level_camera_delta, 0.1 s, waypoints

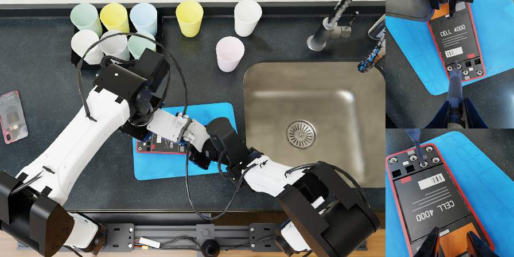R -32 854 195, -70 63 34, 44 1 90, 25. L -118 744 211, 2 100 0, -42 1 -91, 14. Camera 887, -1 96 26, 100 1 0

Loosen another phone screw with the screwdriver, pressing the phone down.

R500510502499503499501 L488510504501499503486
